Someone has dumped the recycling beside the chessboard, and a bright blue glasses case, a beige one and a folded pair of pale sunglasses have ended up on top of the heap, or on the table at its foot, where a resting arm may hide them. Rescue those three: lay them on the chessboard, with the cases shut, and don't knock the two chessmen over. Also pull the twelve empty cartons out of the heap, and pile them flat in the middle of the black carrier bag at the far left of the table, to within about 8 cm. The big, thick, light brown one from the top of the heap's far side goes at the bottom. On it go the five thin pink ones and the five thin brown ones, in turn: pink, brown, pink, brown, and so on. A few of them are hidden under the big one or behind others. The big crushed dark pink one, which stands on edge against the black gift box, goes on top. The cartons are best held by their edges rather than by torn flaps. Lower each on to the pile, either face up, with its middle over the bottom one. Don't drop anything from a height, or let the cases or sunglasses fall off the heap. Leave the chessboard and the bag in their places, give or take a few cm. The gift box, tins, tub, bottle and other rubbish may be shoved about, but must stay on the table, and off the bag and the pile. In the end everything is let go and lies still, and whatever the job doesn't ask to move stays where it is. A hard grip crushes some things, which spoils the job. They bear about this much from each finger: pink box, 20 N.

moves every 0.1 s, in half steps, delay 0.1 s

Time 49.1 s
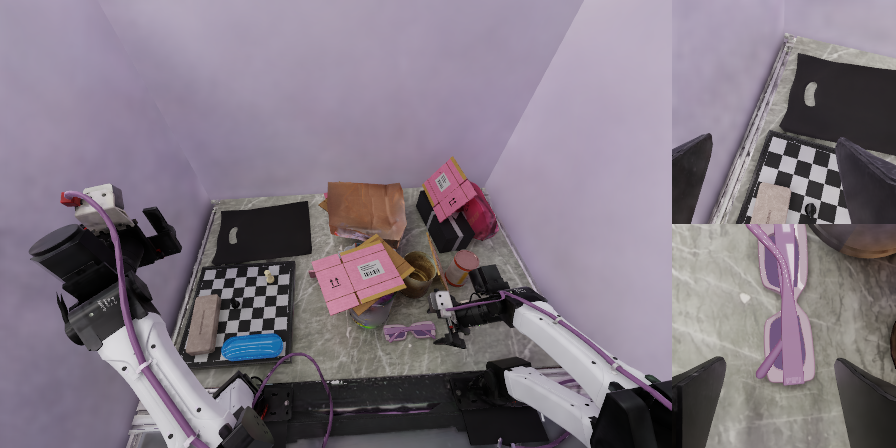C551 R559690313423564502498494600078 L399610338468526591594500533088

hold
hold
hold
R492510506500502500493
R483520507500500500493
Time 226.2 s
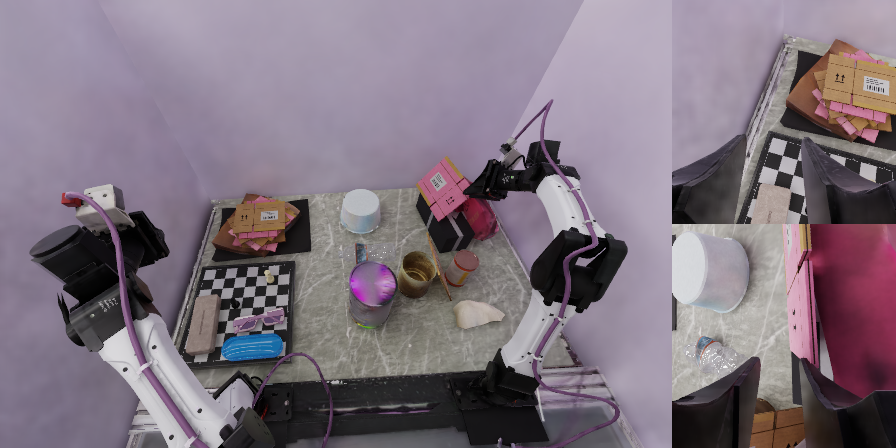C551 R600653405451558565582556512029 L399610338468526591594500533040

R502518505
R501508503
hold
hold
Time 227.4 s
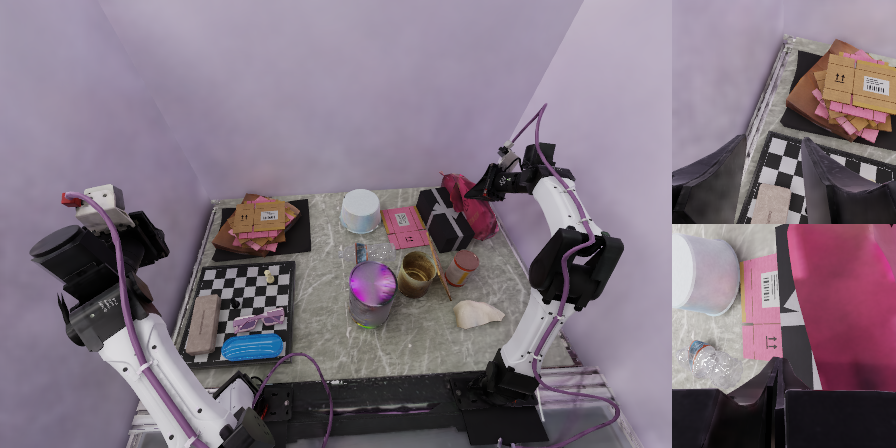C551 R600656406453559566583555510000 L399610338468526591594500533040

hold
hold
R482482496500498500540
R464464494500498500540
R433444491497500501540
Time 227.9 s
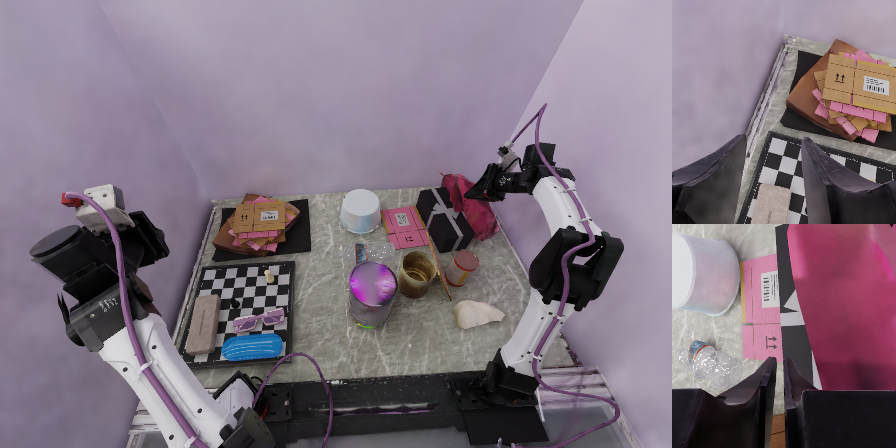C551 R599656406453559565583555510037 L399610338468526591594500533040

R408422489495504502540
R398420494485514505540
R402424495478524509527
R441442494480526508505
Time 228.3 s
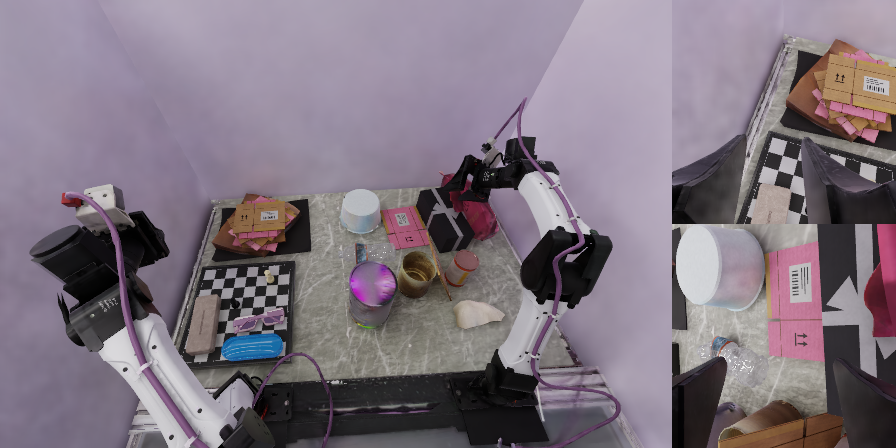C551 R583650406451562561582558506080 L399610338468526591594500533040

R458474494471532509500
R467504492461536507500
R462514495455542507500
R451522493452542509500
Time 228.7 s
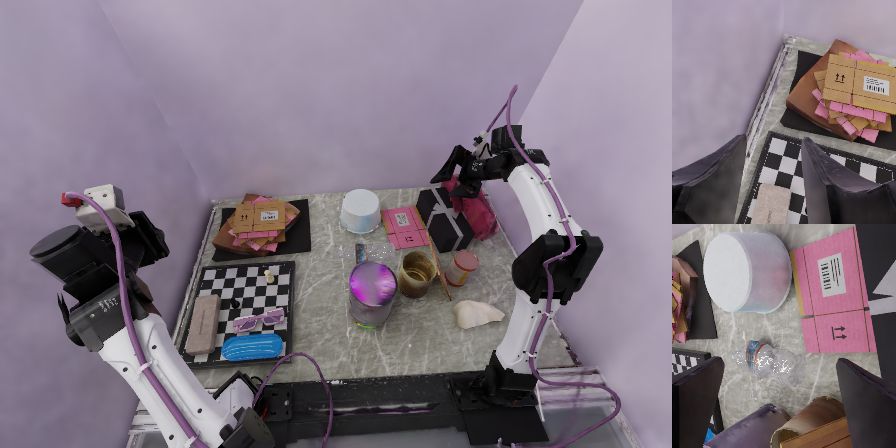C551 R576646406457568559579561488080 L399610338468526591594500533040

R452534487451544508500
R460538486451546506500
R469542487454550503500
R471544487458550500500
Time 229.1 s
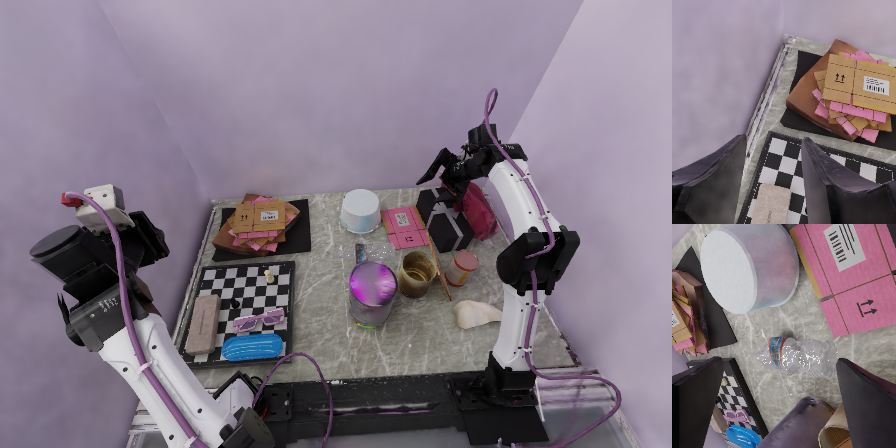C551 R567652405463578550572558462080 L399610338468526591594500533040

R471548486458552498500
R472550488462552495500
R476554489462554493500
R479558488465556490500
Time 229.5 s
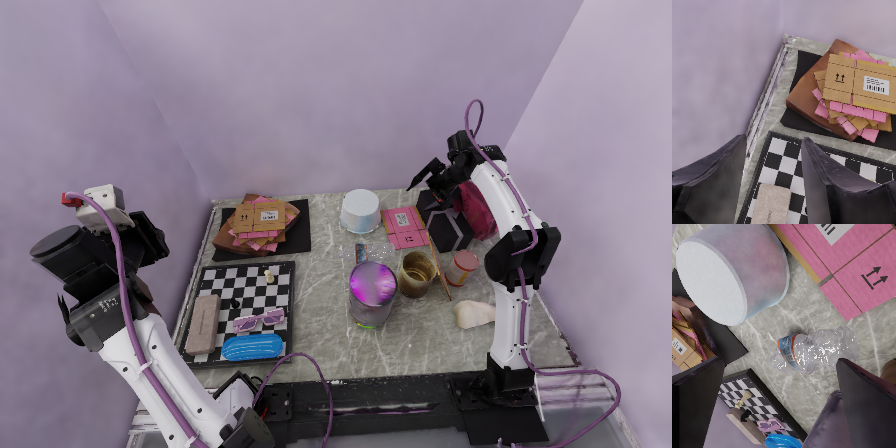C551 R560660403472587541562548438080 L399610338468526591594500533040

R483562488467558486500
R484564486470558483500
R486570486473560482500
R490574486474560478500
